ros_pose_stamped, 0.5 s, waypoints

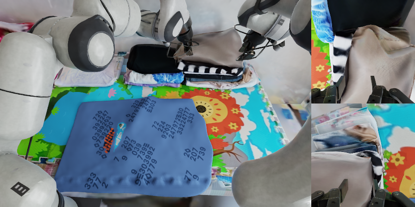R 700 -388 231, 32 13 -94, -94 13 -31, 48. L 743 -149 222, 39 -35 -85, 92 6 40, 49. Camera -141 -28 772, 68 4 -74, 6 -100 1
right_pose: {position: {x: 0.7000, y: -0.3881, z: 0.2310}, orientation: {x: -0.656, y: 0.734, z: -0.059, w: 0.167}}
right_gripper: {position: 0.0484}
left_pose: {position: {x: 0.7435, y: -0.1492, z: 0.2223}, orientation: {x: 0.684, y: 0.677, z: 0.018, w: 0.272}}
left_gripper: {position: 0.0489}

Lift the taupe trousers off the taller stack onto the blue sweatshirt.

right_pose: {position: {x: 0.7064, y: -0.3748, z: 0.1896}, orientation: {x: -0.654, y: 0.735, z: -0.056, w: 0.169}}
right_gripper: {position: 0.0488}
left_pose: {position: {x: 0.7518, y: -0.1393, z: 0.1799}, orientation: {x: 0.684, y: 0.677, z: 0.021, w: 0.272}}
left_gripper: {position: 0.0492}
